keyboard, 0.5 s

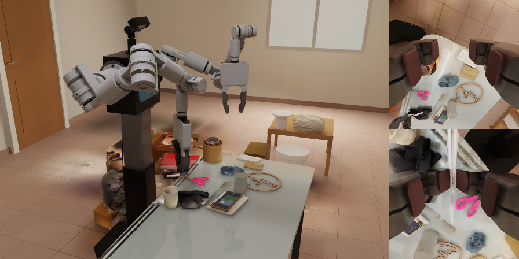R -59 807 1596, -1 100 1, -31 -1 95, 18. L 227 637 2057, 1 100 0, 100 -1 -2, 68. Camera 895, 0 34 94, 100 0 0

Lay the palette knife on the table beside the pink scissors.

R> x1 L> x2
